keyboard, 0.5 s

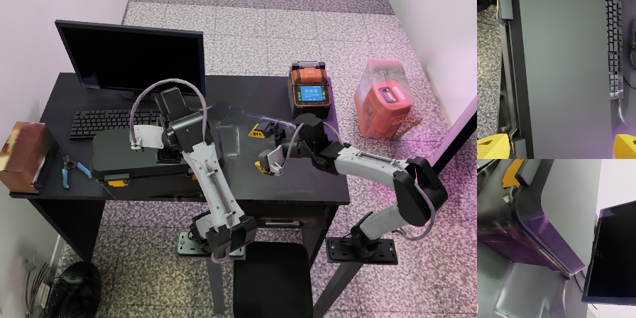R 54 924 681, -91 35 23, -22 -86 45, 93. L -197 811 616, -46 78 42, -3 -48 87, 59. Camera 1143, 0 82 57, 100 0 0

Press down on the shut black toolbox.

R> f1
